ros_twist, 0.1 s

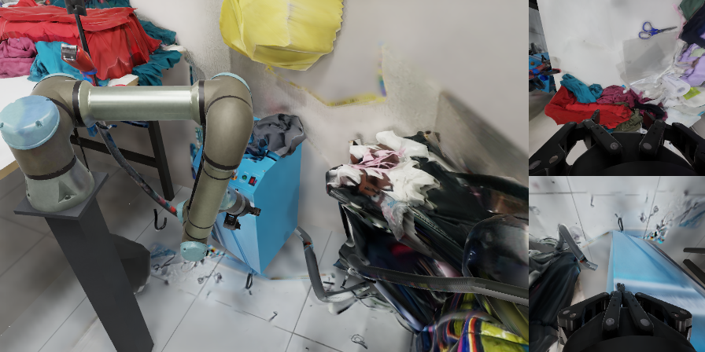R 377 -666 -394, 60 -16 -78, 27 96 1, 0. L 374 323 426, 48 -2 -88, 3 100 -1, 87. Camera -635 -864 652, 75 11 -65, 13 -99 -1

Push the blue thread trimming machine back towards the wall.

right_twist: {linear: {x: 0.000, y: -0.016, z: 0.009}, angular: {x: 0.01, y: 0.02, z: -0.05}}
right_gripper: {position: 0.000}
left_twist: {linear: {x: 0.000, y: 0.000, z: 0.000}, angular: {x: 0.00, y: 0.00, z: 0.00}}
left_gripper: {position: 0.087}
